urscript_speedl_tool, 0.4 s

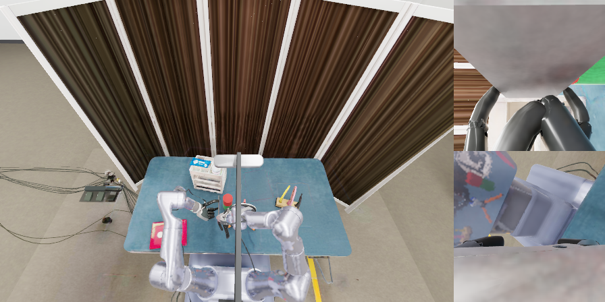R -10 1037 277, -10 74 -67, -43 57 70, 63, tips -18 88 126, -32 136 145, -31 74 86, -43 74 67, -58 71 57. L -55 1119 460, 71 12 70, -3 99 -14, 76, tips 26 82 133, 44 143 146, 34 77 77, 47 83 63, 62 81 51. Camera 1289, 0 79 62, 100 0 0

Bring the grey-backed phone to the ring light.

speedl(in_tool([-0.003, -0.005, -0.001, 0.08, -0.22, -0.16]), a=5) # right
rq_move(64) # right
set_thumb([0.000, 0.000, 0.000]) # right
set_index([0.000, 0.000, 0.000]) # right
set_middle([0.000, 0.000, 0.000]) # right
set_ring([0.000, 0.000, 0.000]) # right
set_little([0.000, 0.000, 0.000]) # right
speedl(in_tool([0.006, -0.021, 0.007, -0.08, -0.20, -0.19]), a=5) # left
rq_move(174) # left
set_thumb([0.000, 0.000, 0.000]) # left
set_index([0.000, 0.000, 0.000]) # left
set_middle([0.000, 0.000, 0.000]) # left
set_ring([0.000, 0.000, 0.000]) # left
set_little([0.000, 0.000, 0.000]) # left
